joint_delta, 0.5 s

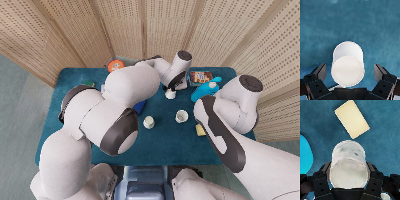R joints -14 -27 6 -159 4 132 59, 356 -303 215, 0 0 -100, -90 43 0, 54. L joints -27 39 -9 -94 7 131 81, 552 -147 87, -2 1 -100, -25 97 1, 78. Camera 150 -13 871, 37 1 -93, 6 -100 1

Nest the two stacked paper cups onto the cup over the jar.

R500500500500500500500461 L493523507503507532496501
